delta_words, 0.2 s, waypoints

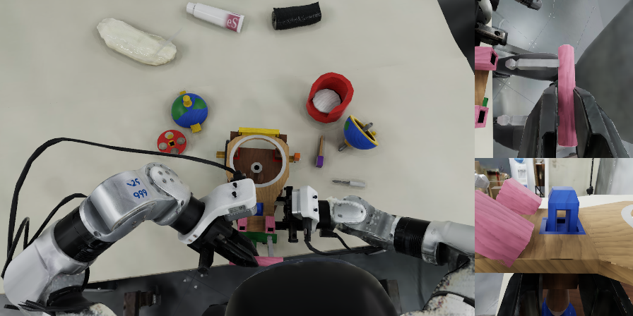R 21 584 133, -100 -1 2, 2 1 100, 22. L 22 503 51, 75 53 -40, -2 -58 -81, 12. Camera 686, 0 93 37, 100 0 0

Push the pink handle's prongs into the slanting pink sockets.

R right 0 close 22 L right 1 up 4 away 2 tipaway 0 close 12
